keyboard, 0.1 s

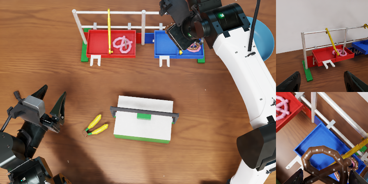R 111 663 419, -24 86 45, 75 -13 65, 50. L -223 662 231, 36 4 93, 93 0 -36, 51. Camera 901, -1 94 33, 100 1 0

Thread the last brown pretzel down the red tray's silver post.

R> a14 r3 s2 i1 q1 x3
